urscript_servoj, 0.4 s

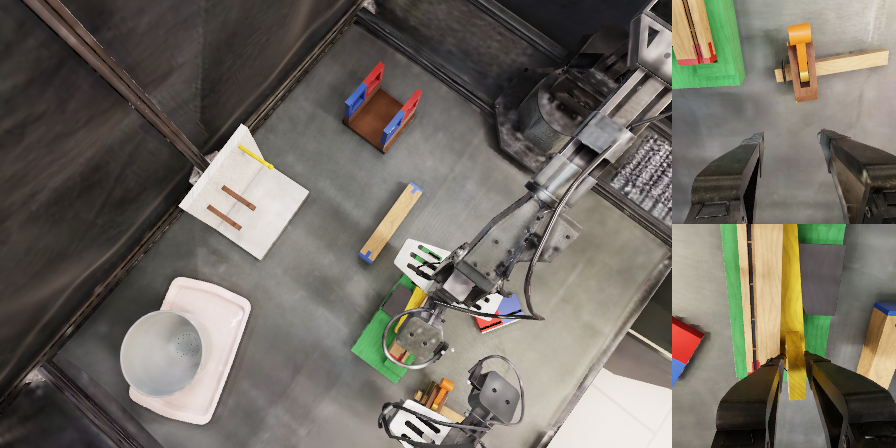R joints 0 9 19 0 59 -6, 3 -88 75, 0 2 -100, 99 12 0, 12. L joints -18 12 10 2 69 -22, -114 96 101, 3 1 -100, -100 -3 -3, 43. Camera 97 35 766, 12 -14 -98, -77 -64 0
servoj([0.0065, 0.1629, 0.3270, 0.0023, 1.0384, -0.1127]) # right
rq_move(209) # right
servoj([-0.3077, 0.2171, 0.1663, 0.0387, 1.2022, -0.3885]) # left
rq_move(85) # left

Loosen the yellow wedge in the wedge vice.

servoj([0.0004, 0.1395, 0.3758, 0.0026, 1.0243, -0.1190]) # right
rq_move(255) # right
servoj([-0.2959, 0.2158, 0.1488, 0.0373, 1.2055, -0.3799]) # left
rq_move(81) # left
